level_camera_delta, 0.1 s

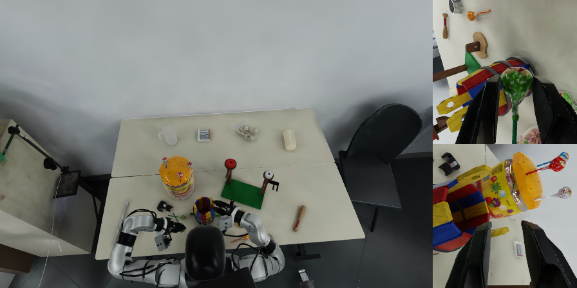R -4 958 354, -83 25 50, 5 -86 51, 24. L -144 1027 278, 72 69 4, -69 72 -3, 25. Camera 1159, 0 82 57, 100 0 0

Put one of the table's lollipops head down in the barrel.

R499495498478497505499 L533477506515513498475
